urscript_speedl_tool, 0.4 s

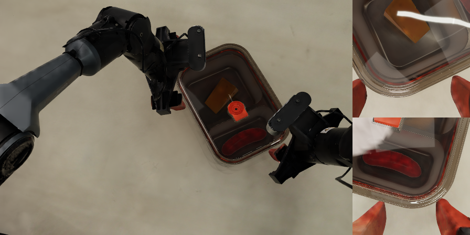R 199 794 208, -29 92 28, 72 2 70, 52. L 3 803 329, 36 93 -2, 1 -3 -100, 85. Camera 887, 0 95 31, 100 0 0

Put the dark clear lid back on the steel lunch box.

speedl(in_tool([-0.022, -0.004, 0.035, 0.03, -0.03, -0.02]), a=5) # right
rq_move(122) # right
speedl(in_tool([-0.031, -0.008, 0.030, 0.01, -0.04, -0.03]), a=5) # left
rq_move(43) # left
